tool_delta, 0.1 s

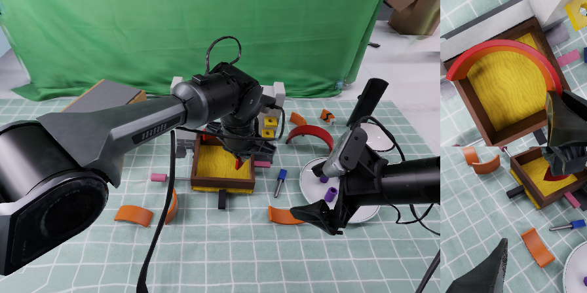R 170 387 262, -58 72 38, 55 -1 84, 99. L 61 424 378, 15 95 28, 87 1 -50, 7. Camera 517, 2 73 69, 100 -3 0

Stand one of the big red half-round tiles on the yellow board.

R500500500 L501505500499502501493
